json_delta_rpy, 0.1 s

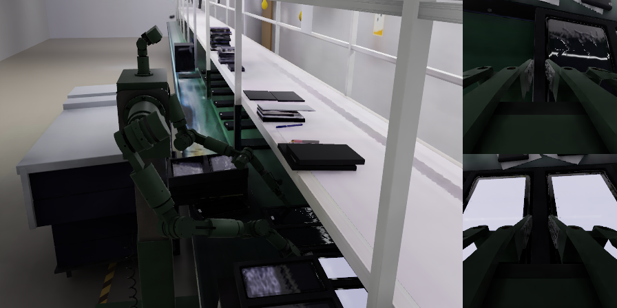R 621 -376 49, 69 2 -73, -2 -100 -4, 30. L 660 282 47, 59 -10 -80, 1 -99 13, 21. Camera 78 -1768 1087, 13 93 -34, 99 -14 0

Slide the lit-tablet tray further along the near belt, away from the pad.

{"right": {"position": {"x": 0.5, "y": 0.0, "z": -1.3}, "rotation": {"roll": 0.0, "pitch": -0.1, "yaw": 0.1}, "grip": 0.22}, "left": {"grip": 0.00}}
